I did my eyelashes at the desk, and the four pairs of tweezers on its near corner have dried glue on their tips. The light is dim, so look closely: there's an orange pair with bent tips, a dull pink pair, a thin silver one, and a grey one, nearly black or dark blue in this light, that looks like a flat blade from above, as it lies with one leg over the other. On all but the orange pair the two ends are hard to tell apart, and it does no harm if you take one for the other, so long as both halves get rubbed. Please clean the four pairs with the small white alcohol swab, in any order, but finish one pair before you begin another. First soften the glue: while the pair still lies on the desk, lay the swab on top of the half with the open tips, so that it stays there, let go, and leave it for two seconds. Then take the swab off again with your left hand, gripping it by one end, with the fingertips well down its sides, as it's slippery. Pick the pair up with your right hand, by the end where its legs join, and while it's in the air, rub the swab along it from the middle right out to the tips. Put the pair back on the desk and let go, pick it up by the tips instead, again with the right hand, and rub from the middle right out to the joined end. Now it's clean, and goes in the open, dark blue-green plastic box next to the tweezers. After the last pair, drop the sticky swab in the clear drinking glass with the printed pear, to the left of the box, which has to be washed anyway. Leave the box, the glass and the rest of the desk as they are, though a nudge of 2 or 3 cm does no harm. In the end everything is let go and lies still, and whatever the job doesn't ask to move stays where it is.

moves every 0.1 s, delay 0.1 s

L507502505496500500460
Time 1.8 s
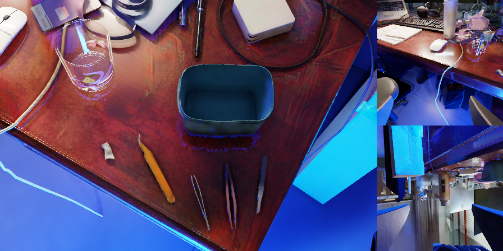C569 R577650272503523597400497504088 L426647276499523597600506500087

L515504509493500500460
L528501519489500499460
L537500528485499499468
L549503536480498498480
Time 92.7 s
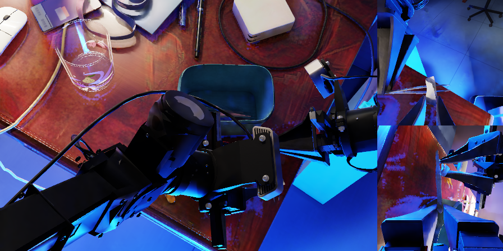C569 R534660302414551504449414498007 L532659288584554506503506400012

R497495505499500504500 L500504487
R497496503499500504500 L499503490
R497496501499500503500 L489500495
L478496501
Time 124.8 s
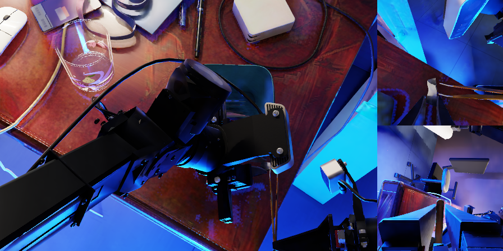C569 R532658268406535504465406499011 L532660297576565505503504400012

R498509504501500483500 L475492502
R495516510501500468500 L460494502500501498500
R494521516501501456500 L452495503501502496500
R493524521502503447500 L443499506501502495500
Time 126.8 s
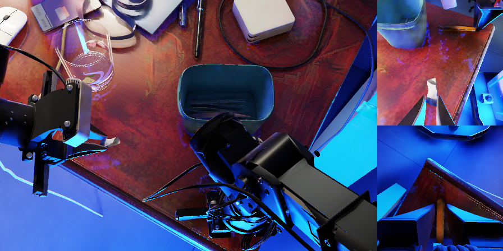C569 R525672279500600504400500494023 L477662306583555505503504400012

R504501504
R503500502
hold
R501494500
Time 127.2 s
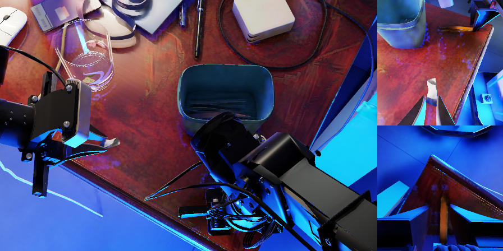C569 R526672280501600505400502495023 L477662305583555505503504400012

R500487500
R500484509501501500500
R500484519503501500500
R500490531505502499500
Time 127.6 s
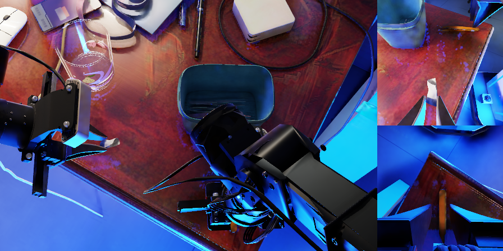C569 R526667283501600508400501497023 L477662305583555505503504400012

R500497538506502499500
R499499538506501499500
R499499537506501500500
R499499524504500500500
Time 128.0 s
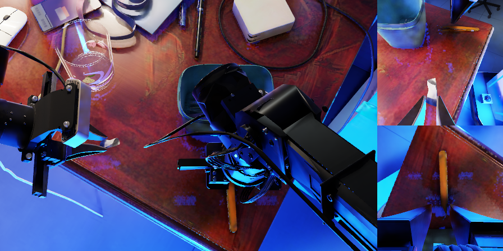C569 R526667298502599516400502501023 L477662305583555505503504400012

R500499513
R499499504
hold
hold
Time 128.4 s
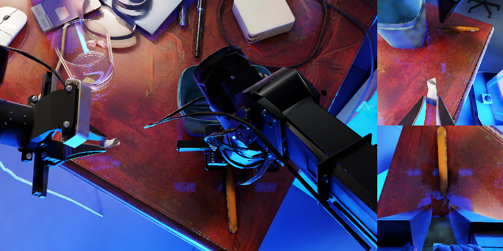C569 R526666301502599517400502501023 L477662305583555505503504400012

hold
R496505500500498500500
R492509499500497500500
R491510500501497500500
R493510500501497500500
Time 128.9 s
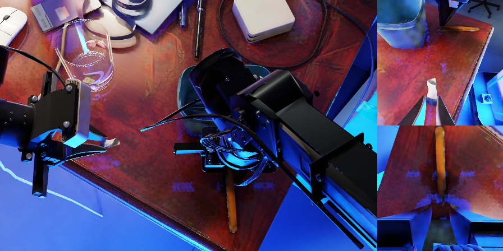C569 R524669300502599516400502498023 L477662305583555505503504400012

R497509500
R498509501
R498508501
R499506500
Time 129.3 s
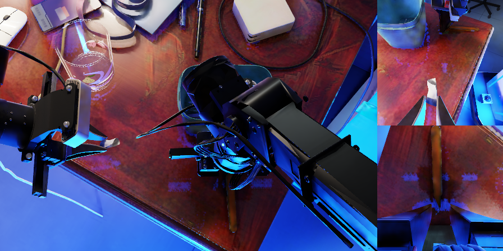C569 R523672301502599517400502497023 L477662305583555505503504400012

R499503500
R499502500
hold
hold
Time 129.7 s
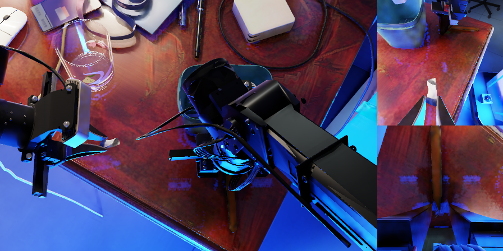C569 R523673300502599517400502497023 L477662305583555505503504400012

R499501500500499500495
R499501500500499500495
R499500500500500500492
R500500500500500500492
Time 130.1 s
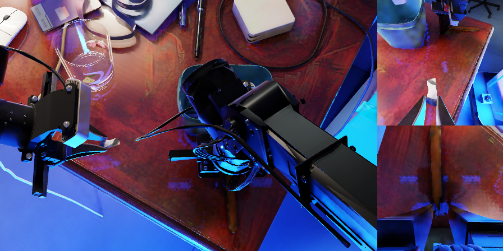C569 R523673301502599517400502497017 L477662305583555505503504400012

R500500500500500500493
R500500500500500500494
R500500500500500500495
R500500500500500500495
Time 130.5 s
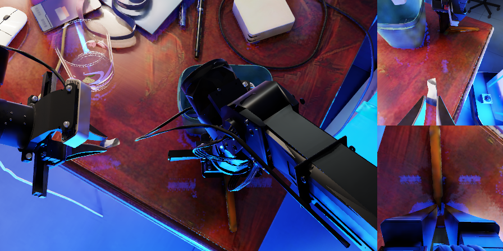C569 R523673301502599517400502497006 L477662305583555505503504400012

R500500500500500500495
R500500500500500500495
R500500500500500500495
R500500500500500500506
R501493500
R501486500
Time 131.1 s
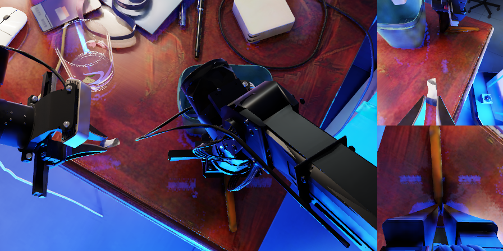C569 R523673300502599517400502497005 L477662305583555505503504400012

R502475502499500505500 L505494500
R504466504500500511500 L509488500
R509466510499500526500 L526486501
R512471515499500538500 L541488502
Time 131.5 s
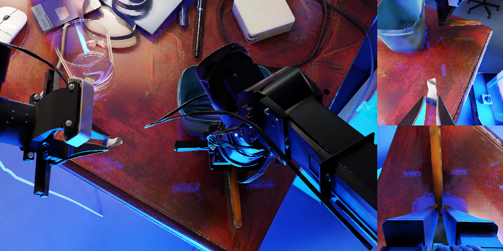C569 R525664302489598516401489497005 L481659305584554504502504400012

R514475519498499549500 L556492504
R512473521500498554500 L562493506
R507472519501497552500 L565495507
R506473517502497549500 L565496508499497501500
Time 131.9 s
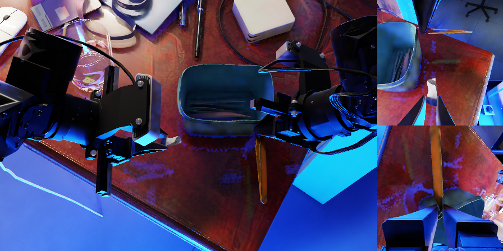C569 R533658310435574517425434502005 L504655304584554502500504400012

R501487510501497535500 L558496508500497501500
R499496505501497523500 L551497508500496501500
R496498502502497512500 L535499507500496501500
R497497501502498507500 L521500507501496501500
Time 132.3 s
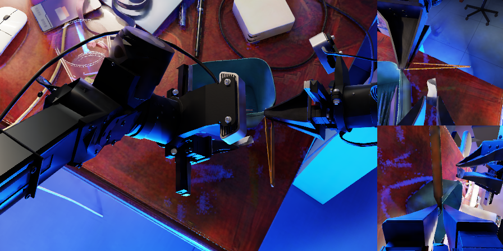C569 R533659313415550516449414501005 L525654303584555502500503400012

R498497500502499504500 L508501508501497501500
R498496499501499503500 L503501507
R498497499 L501502505
R498497499 L501502505
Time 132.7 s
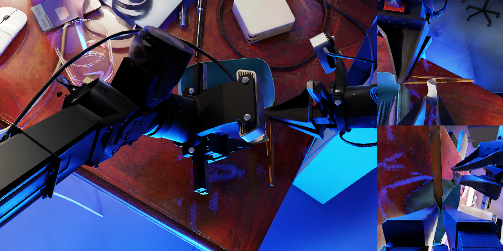C569 R533659313414549516450413500005 L527654304584555503501504400012

R498496499 L501502505
R498497499 L501502505
R498497499 L500501504
R499497499 L500500503
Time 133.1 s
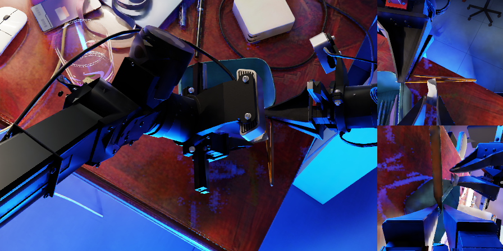C569 R533658313414548516451413500005 L527654305583555504502504400012

R499498500
hold
hold
hold
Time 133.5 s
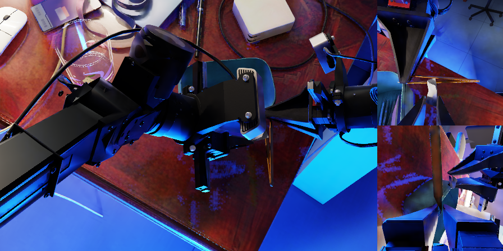C569 R533658313413548515452412500005 L527654305583555504502504400012

hold
R500497500 L503501500
R500495500 L506501500
R500492500 L509501499
R500489500 L512500498
R500490500 L509500498
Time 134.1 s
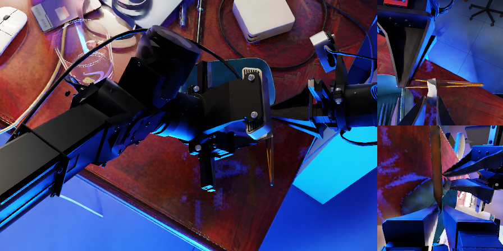C569 R533657313414548515451413501005 L530654306583555505503505400012

R499492501 L505502497
R499493502 L502505494
R499493502 L502506491
R498493503 L502507486
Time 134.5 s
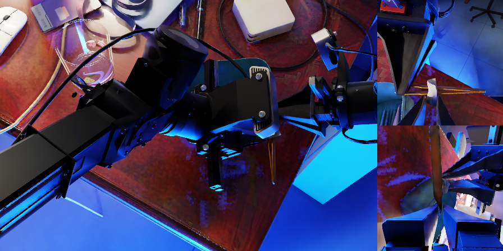C569 R533656313415550515450413501005 L531654306584554506503506400012

R497493504501500503500 L502507482
R497493504501500503500 L503507480498500502500
R497492504502500503500 L503507480
R497492505502500503500 L503507480
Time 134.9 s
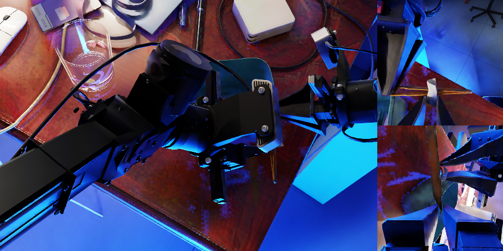C569 R533656314415550515450414500005 L532654301584554507504506400012

R497492505501500503500 L502507480
R497493504500500503500 L501507481
R497493503 L501507482
R497493503 L501506484
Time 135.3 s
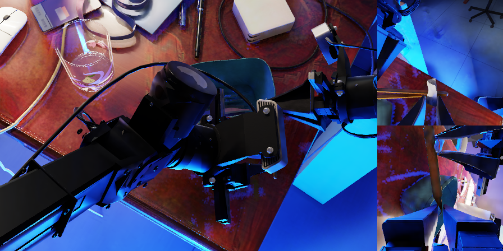C569 R533656316415550516450414499006 L533655295584554506504506400012

R497493503499500503500 L501506484
R497494502499500503500 L499505486
R497494502499500503500 L498504488
R495494501502496500500 L487499495498499501500
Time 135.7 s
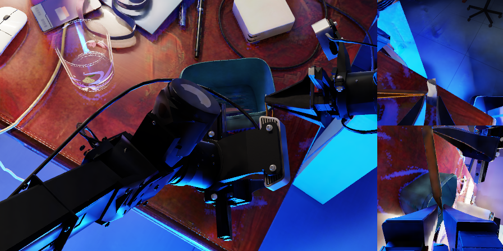C569 R533655317414548516451413499006 L533657291583555505503505400012

R494496501505493496500 L476492501499498501500
R490497501512486490500 L463490511498494501500
R487497502518480484500 L455494515497491503500
R483496502525474479500 L446497520496487504500
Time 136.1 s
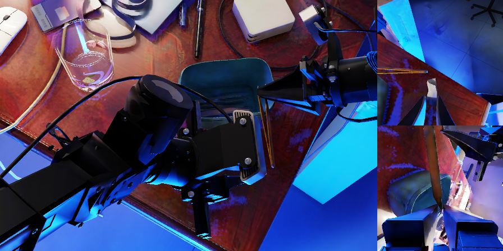C569 R529652320416554510445419479006 L521655295581557511512502401012

R482495501528470476500 L440498524496484505500
R481495501530467473500 L434498529496481506500
R481495502532465472500 L432498530495480507500
R482496502532465472500 L433499529494481507500
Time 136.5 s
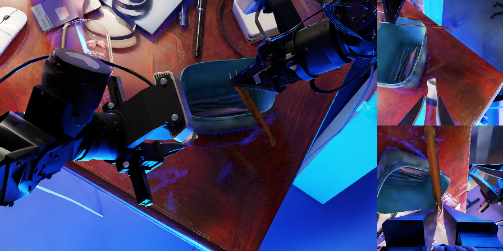C569 R520646324434575503445455429006 L497653307573563527535500406012

R484495503531466472500 L435500527494482507500
R487498504528469474500 L445498523495484506500
R489501504526472476500 L453497519496486505500
R494513505521479481500 L470497511497491503500
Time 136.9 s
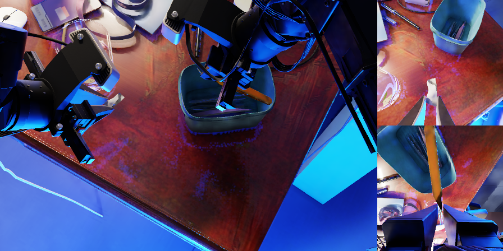C569 R511642326457590510475499403005 L475653319560570538555498417012

R496520507517484485500 L482498505498495502500
R500522509510492490500 L491491507497492503500
R502519509505497494500 L495483512496486504500
R503523507500500495500 L495485524493474507500
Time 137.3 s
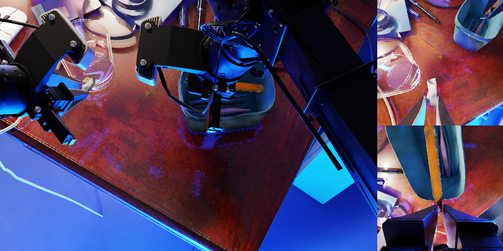C569 R508650327466593515491512401005 L470649324552573544565499424012

R504531505496501494500 L494492531490466509500
R504533504494501493500 L491501531489464510500
R505530502494501493500 L489506527489465510500
R505523501495501494500 L491508515492476506500
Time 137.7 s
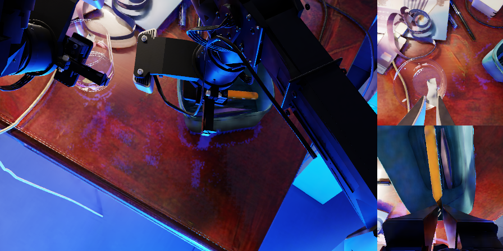C569 R508663328471596507492505400005 L469646337522583552590503456012

R505517501497501495500 L493508504495487504500
R505508502499501496500 L496504499497495502500
R504502502500501497500 L497502499
R504500502 L498501498
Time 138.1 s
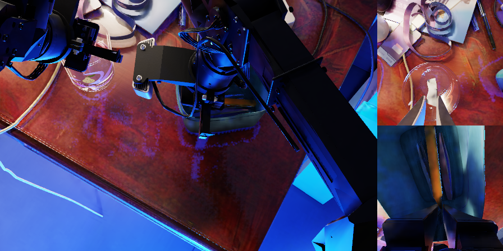C569 R508667328473596503492501400005 L468648339515585550594504466012

R504500501 L498501498
R504501501501501498514 L497501499
R504501501501501498509 L498501499
R503499502
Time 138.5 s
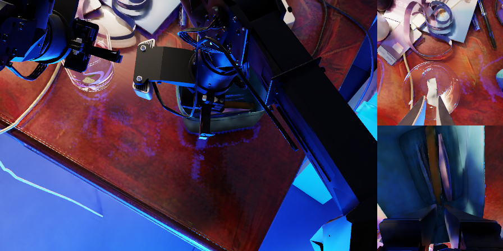C569 R509668328475597502492500400015 L468648339514585550594504466012

R502496503
R501497502
R501498501
R501491500503500501500
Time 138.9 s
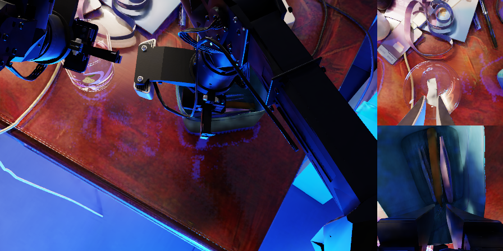C569 R509667328475597504492502400015 L467648338514586550594505466012

R501484500505500502500
R499473502509500505500
R499467502510500506500
R506471499509500506500
